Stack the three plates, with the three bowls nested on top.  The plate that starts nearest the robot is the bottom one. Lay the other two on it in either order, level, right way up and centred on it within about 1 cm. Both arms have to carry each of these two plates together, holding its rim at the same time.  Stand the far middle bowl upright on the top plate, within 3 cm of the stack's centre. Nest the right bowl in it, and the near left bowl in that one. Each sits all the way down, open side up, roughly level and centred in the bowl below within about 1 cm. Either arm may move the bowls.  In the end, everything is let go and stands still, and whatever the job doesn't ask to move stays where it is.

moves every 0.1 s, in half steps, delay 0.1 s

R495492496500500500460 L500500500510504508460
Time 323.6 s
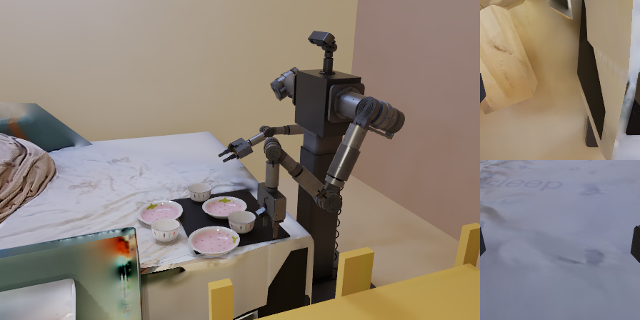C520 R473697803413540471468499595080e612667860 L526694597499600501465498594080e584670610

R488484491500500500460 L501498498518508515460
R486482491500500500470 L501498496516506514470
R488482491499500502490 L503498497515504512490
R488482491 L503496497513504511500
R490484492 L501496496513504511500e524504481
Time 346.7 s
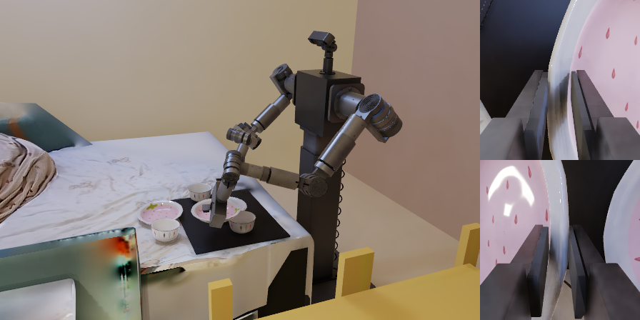C520 R478696665462573443508564577009e517666784 L470695621474583550503449586011e566649599

R506500519500504500491e489502519 L501500522500504500490
R506500525e486504522 L502500529
R502500529500504500491 L502500530500504500490
R503502522 L503502522
R505502521500504500491 L500500523500504500490
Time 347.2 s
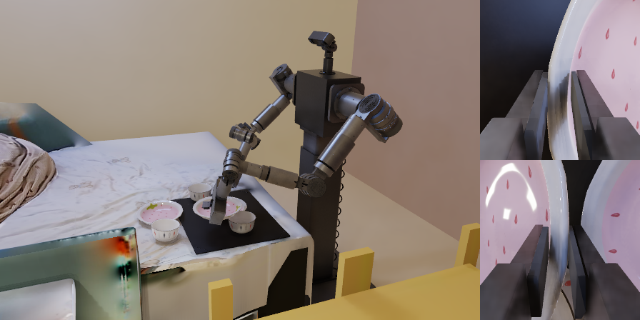C520 R479696671460573444511564576009e516668788 L471695627475583551506449586011e566651602

R506500525 L501500528
R507500528500504500491 L502500530500504500490
R503502520 L503500522
R505502521500504500491e491502518 L500500523500504500490
R506500525e493504521 L501500528
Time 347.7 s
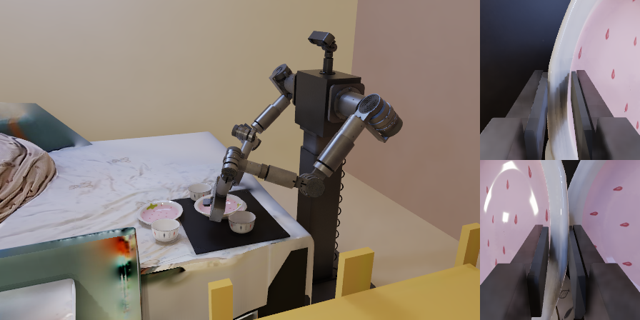C520 R481696677459573446513564576009e517670792 L471695633477583551508449586011e565652604

R504500529500504500491 L502500530501504498490
R503502520 L503502522
R505502521500504500491 L500500523500504500490
R506500525 L501500528
R507500528500504500491 L502500530500504500490
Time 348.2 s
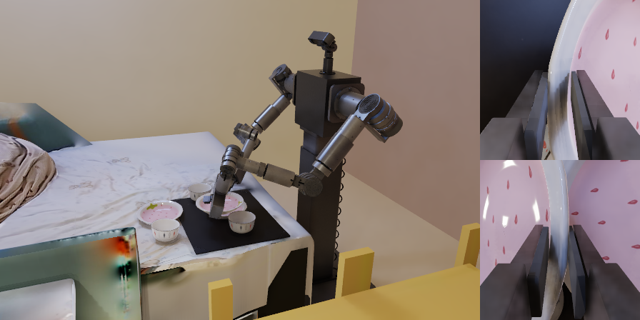C520 R483696683457573447516564576009e517672796 L471695639479583552511449585011e564652607

R503502520 L502502524
R503504520500504500491 L500502523500504500490
R506504525 L501504528
R507504528500504500491 L502504530500504500490
R503504520 L503504522
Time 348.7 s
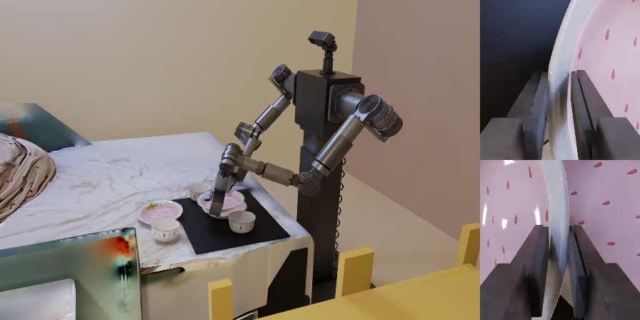C520 R484696689455573449518564575009e518674801 L472696646480583553513449585011e563653610

R504506518498504499491 L501504522500504500490
R506508525 L501506528
R507508528500504500491 L502508530500504500490
R503506520 L502508524
R506506519500504500491 L503506522500504500490
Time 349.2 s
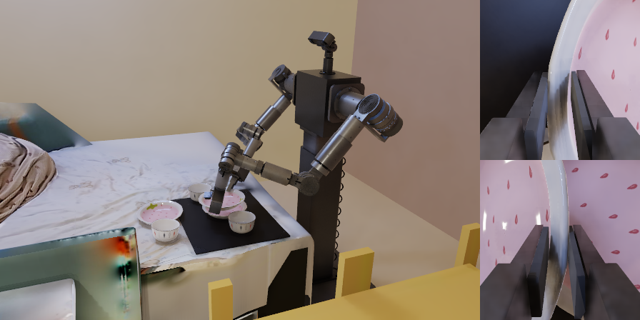C520 R486698694454573449520564574009e520677805 L472697652482583553516449585011e562654613

R506510525 L503508527500506500490
R508510526500504500491 L502510530
R503508520 L500508523
R506508519500504500491 L501508522500504500490e496496499
R504510523 L501508526e496494499
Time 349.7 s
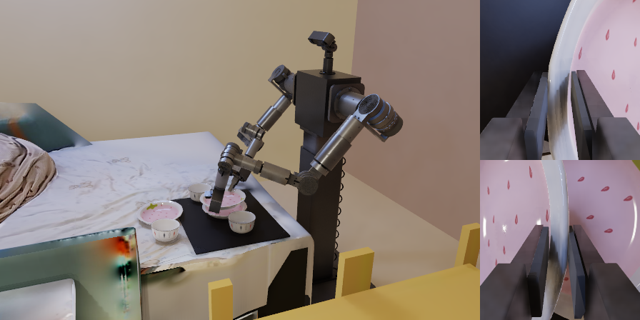C520 R487700700452573451522564574009e522679810 L472699658483583553519449584011e562654615

R506512525501504498491 L504510525501504498490
R505508521 L503508520
R505508517 L501508520500504500490
R502510518500502500491 L501508520
R502510518500504500491 L501508520
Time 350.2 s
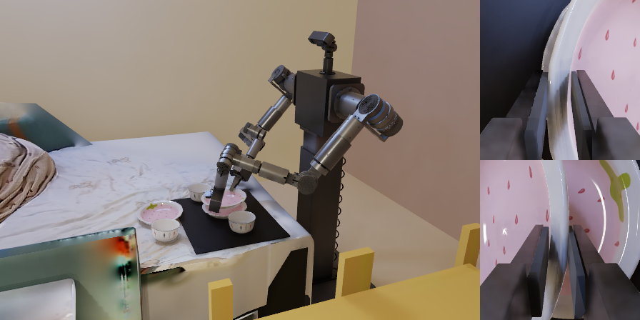C520 R489702705452573452525564573009e524680814 L472702663485583554520449584011e561654616

R503510516 L502508518500504500490
R503508514 L501508515e496494492
R502510511 L500508513e498494489
R502510507 L502512505
R501510504500502500491 L502510505
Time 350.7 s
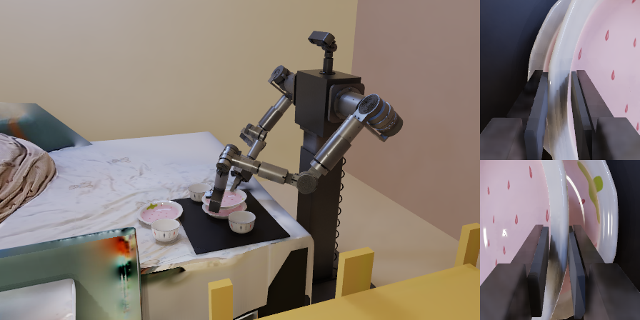C520 R489704708451573453526564572009e526681817 L472704666486583554521449583011e561654616

R501510504 L502510505
R501510504 L501510504
R501508504 L501508504500502500490
R501506504 L501506504
R499506502 L501506504e498494489
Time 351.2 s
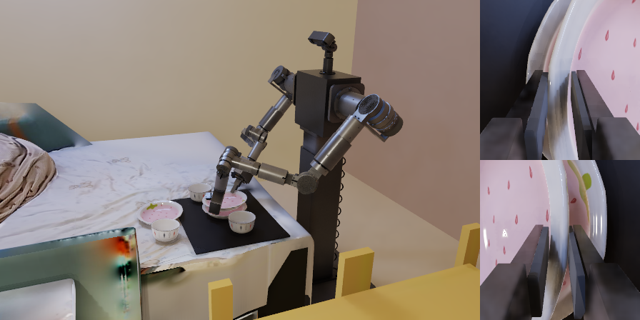C520 R490706709451573453526564572009e527682818 L473706667486583554521449583011e561654616

R499506502 L501506503e498494487
R500504500 L501508496
R500504500 L500506500
R500506500 L500504500
R499506502 L500504500
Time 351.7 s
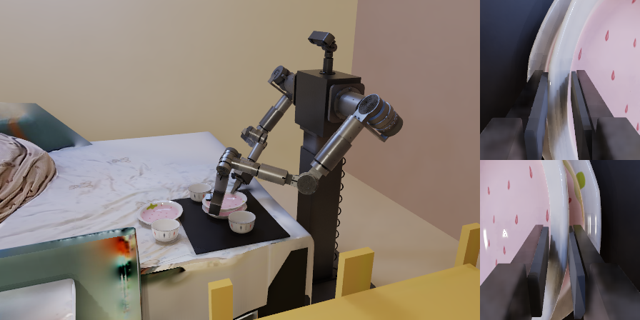C520 R490708709451573453526564572009e527682819 L472707667486583554522449583011e561654615

R497504501 L502506501
R499504502 L501506503
R500504500 L499506502
R500506500 L500504500e499496491
R500506500 L502504501e500496489
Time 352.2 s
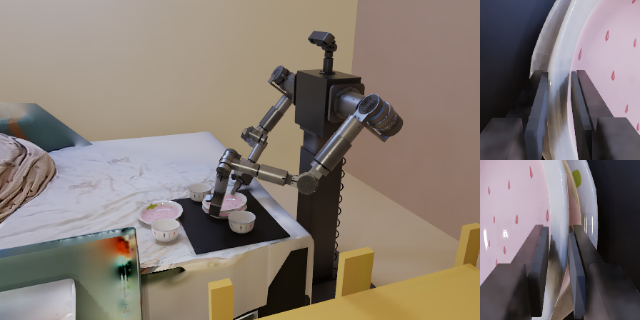C520 R490709709451573453526564572009e528682819 L472709667486583554522449583011e561654615

R500504500 L501506498
R497504501 L500506500
hold
hold
hold
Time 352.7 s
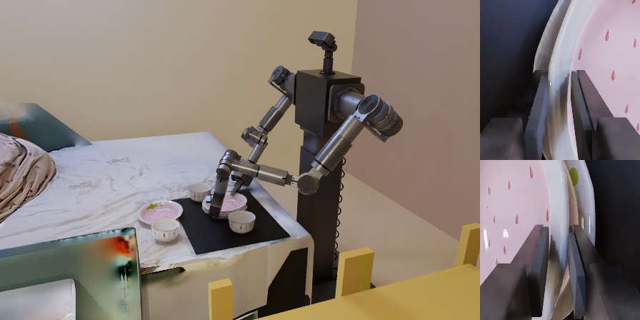C520 R490710709451573453526564572009e528682819 L472709667486583554521449583011e561653614

hold
R500500500499500502521 L500500500500502500520
R500500500499500502521 L500500500500502500520
R502502501502500501513 L500498500500498500512
hold
hold
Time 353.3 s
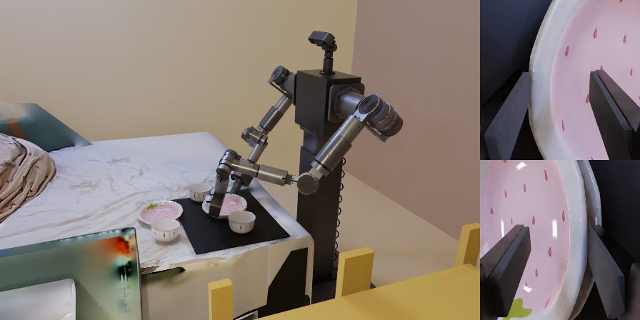C520 R489709709450572453526565571029e528682820 L473709668487583555523449583030e561653614

hold
R504490508 L498490495
R505480515 L495480490
R505476515 L496474488
R503486510 L497482490
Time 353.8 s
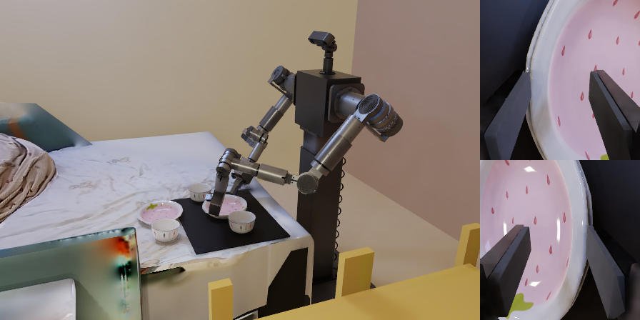C520 R490706711450573453526564572029e528682820 L473706667487583555523449583030e560652614

R501482504 L498482495
R499474502 L499476497
R500470500 L498472495
R500480500 L497482497
R501480498 L499482497
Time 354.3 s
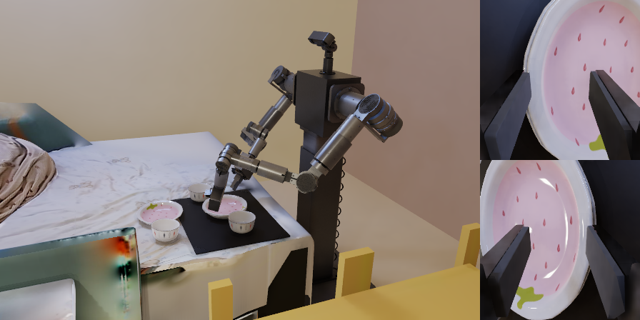C520 R490701712450573453526564572029e526681819 L472701666487583555523449583030e560651612

R501474498 L500476500
R501470498 L498470499
R499480497 L498480499
R499492497 L499492497
hold
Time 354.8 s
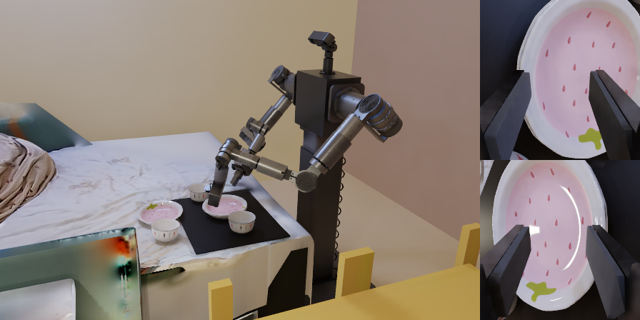C520 R490697712450573453526564572029e525681817 L472697666487583555523449583030e559649612

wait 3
R492498497e499500497
R471498492501498503500e496496492
R443496486504498506500e490494486
R418494481506496506500e485490477
R394490475505496508500e480486472
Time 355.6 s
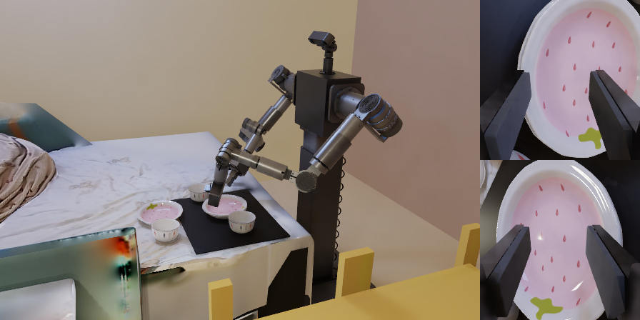C520 R479696709448572454521563575029e523679814 L472697666487583555523449583030e559649612

R377492477505496508500e480484467
R367492480507494509500e478480462
R361494486507494509500e476478460
R362498488508492507500e474474459
R368502495508492507500e474472459
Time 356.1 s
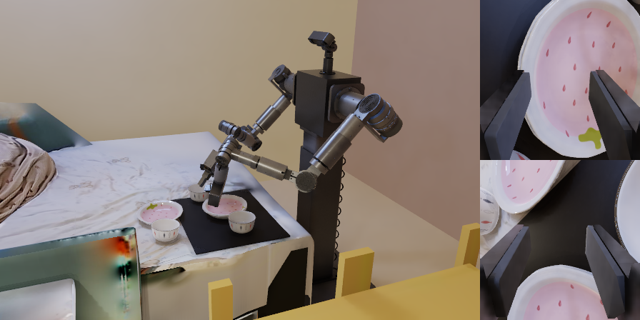C520 R445695705445571456510558581029e517674805 L472697666487583555523449583030e559649611

R378504496506492506500e476472460
R390512498505490504500e478472462
R404516499505490504500e479472465
R423518500505492504500e482474468
R441518498504492501500e484476473
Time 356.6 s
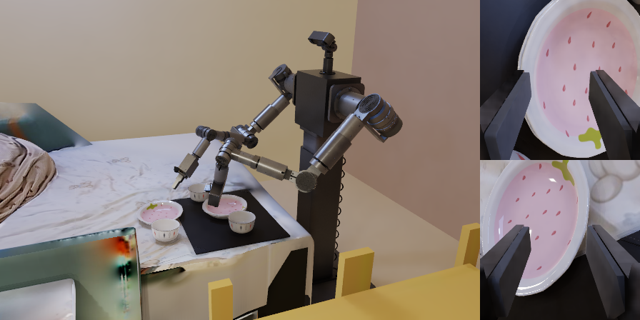C520 R418699704445570455498553585030e512668796 L472697666487583555523449583030e559649611

R455516496502494501500e487480476
R469512497502496501500e491486484
R484508496e495492490
R494502498e499498497
hold
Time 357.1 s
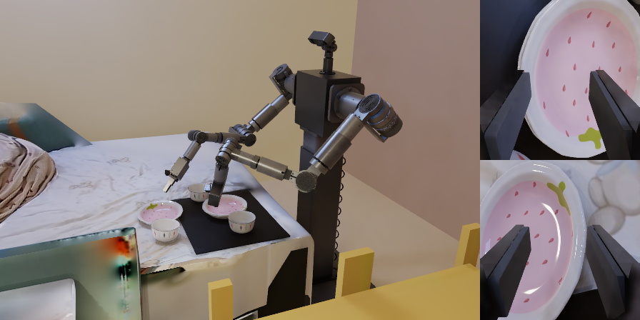C520 R411702704447571454495552585030e510664792 L472697666487583555523449583030e559649612

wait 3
L497502501e499498502
L492506499498494499500e499500504
L486512497495486496500e498502506
L481518495493480495500e497502509
L475522493493474495500e498504512
L469524493493468495500e499506515
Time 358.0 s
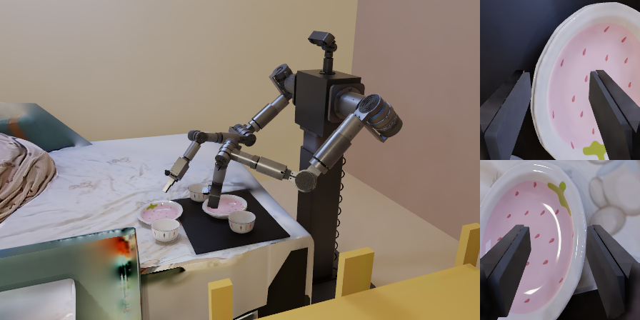C520 R411702704447571454495552585030e510664792 L468700664482586548508452588030e558650613

L465526492493464495500e498506518
L462526493493462495500e497506520
L460524492494460498500e496506522
L456520493494458500500e496506522
L457516495495458502500e496506522
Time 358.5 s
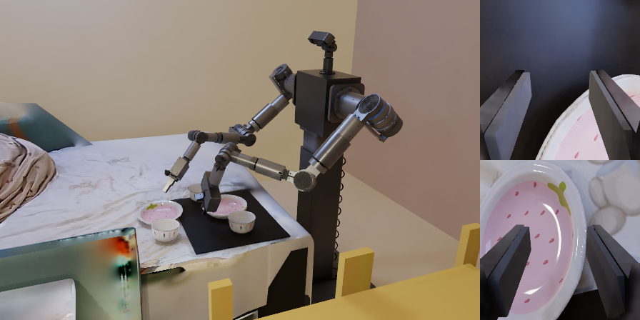C520 R411702704447571454495552585030e510664792 L457706660468589533472458586030e558651618

L454510498498458506500e498506523
L455508501502458507500e497506525
L455504501501460509500e497506525
L457498506502464511500e497506525
L458492510504466512500e498506523
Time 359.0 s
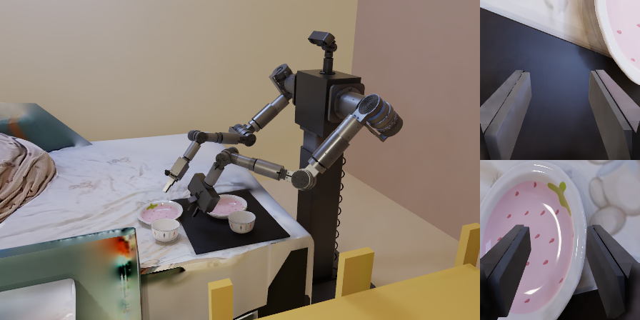C520 R411702704447571454495552585030e510664792 L444707659451586517444454569030e557652623

L462490512506468513500e498506523
L465486515507472515500e499506521
L470486517508476513500e500506519
L475488516507480511500e498502516
L477486517507484511500e499502515
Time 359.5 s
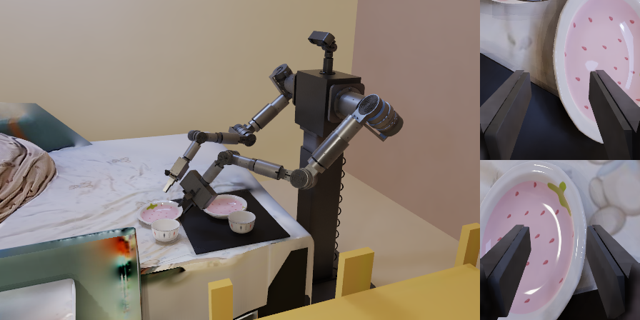C520 R411702704447571454495552585030e510664792 L434703661437578507434443549030e557653628

L484488514505488508500e500502513
L490492511504492506500e501502509
L493496508e501502504
L497500503e501502503
hold
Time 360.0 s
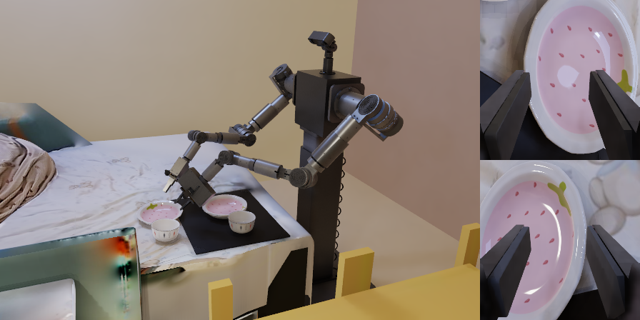C520 R411702704447571454495552585030e510664792 L432701664434575505434438543030e557654630

hold
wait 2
R497510501499498502500 L500512500501500503500
R498522499 L500524500
R499522502 L503524499
R499520502 L500522500e495492485
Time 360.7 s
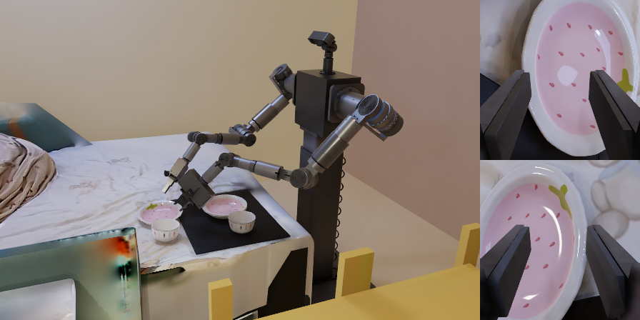C520 R410703703446570453493552585030e510664792 L431704664433574506435437543030e557655631

R500520500501500503500 L500524500e495492483
R500520500 L500522494
R499518497 L499520497
R497516497 L498520499
R497514497 L498518499
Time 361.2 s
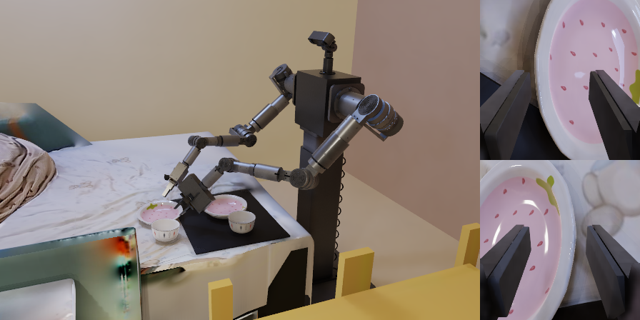C520 R409709703445570453493552585030e511665792 L431709664433574506435437543030e557654630

R499512497 L500516500
R498510495 L497512501
R496510494 L495512502
R496508494 L493510502
R498506495 L495508502
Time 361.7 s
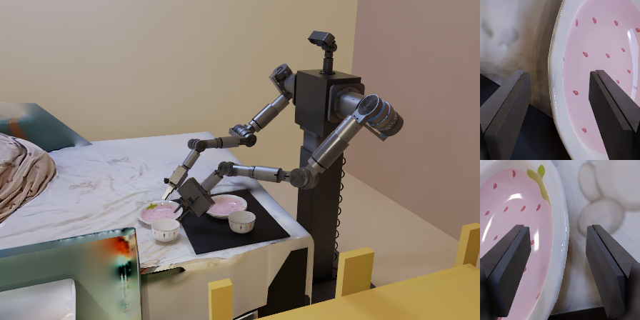C520 R409712703446570453493552585030e510664791 L430713664433574506435437543030e557654631

R498506495 L495508502499500502500
R498506495 L496508501e496494494
R499504497 L497506501e494492494
R499502497 L496504501
R497504497 L496506499
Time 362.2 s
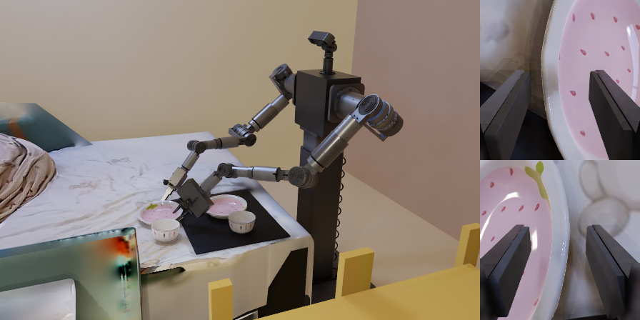C520 R408713702446570453493552585030e510664790 L429715665432573506436437543030e556653631

R497504497 L496504499
R499504497 L496502501
R499502497 L497502501
R499502496 L497504501
R499502496 L497504501
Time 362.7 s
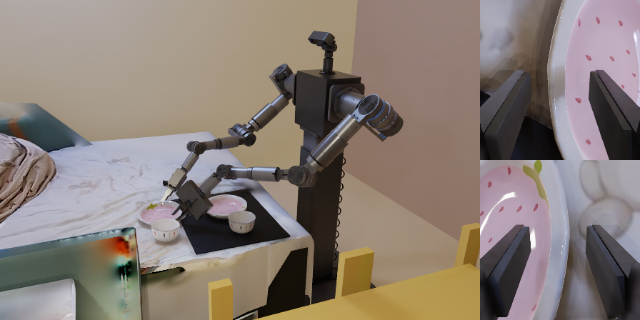C520 R407714701446570453493552585030e510663790 L428716664432573505435437543030e555652632

R499504497 L497504501
R499504497 L496502501
R499502497 L496502501
R499502497 L497502501
R499504497 L497504501
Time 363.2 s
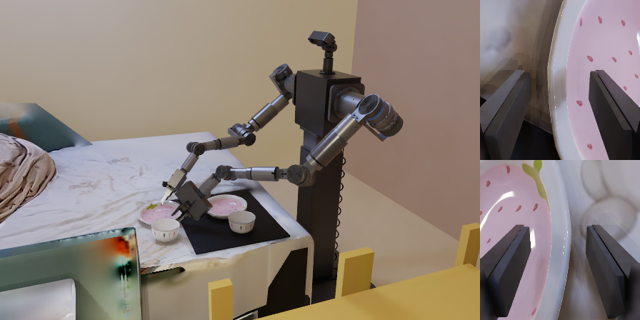C520 R407715701446570453493552585030e509662789 L427717665432573505435437543030e554651633

R499504497 L496504501
hold
R499500497499500502491 L499500502502498501491
R498498499499500502491 L500500500500500500491
R500500500500500500484 L500500500500500500483
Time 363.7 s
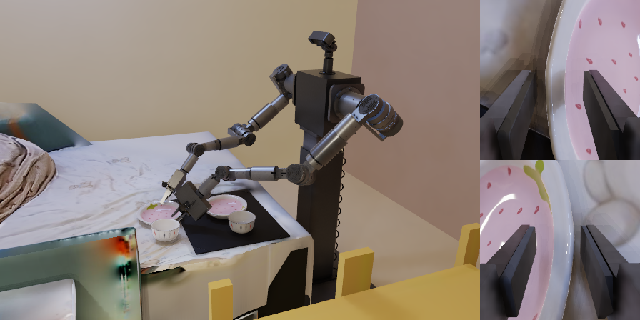C520 R406715700445569453493552585021e509662789 L427717664432573505435437542021e554651633

R500500500500500500485 L500500500500500500485
R500500500500500500490 L499500502500500500491
R501500498500500500495 L500500500500502500495
R501500498500500500495 L500500500500502500495
R500500500500500500495 L500500500498502499495
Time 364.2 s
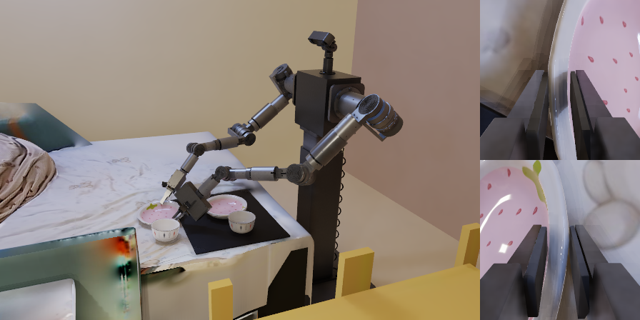C520 R406715700445569453493552585011e509662789 L427717664432573506435436541010e554651633

hold
hold
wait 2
R500488500 L500486500
R500476500 L500476500
R500470500 L500470500
